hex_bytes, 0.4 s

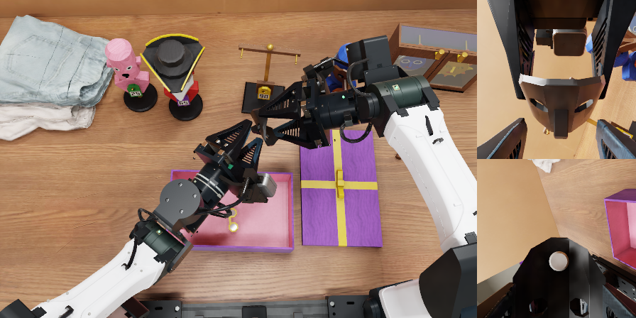R 57 628 284, -91 41 -1, 39 86 -31, 54. L 23 638 267, 61 -2 79, 41 86 -30, 47. Camera 899, 0 94 33, 100 0 0

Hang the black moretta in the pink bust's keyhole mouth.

804801802800800800DB980A7FA80280780D818FFF
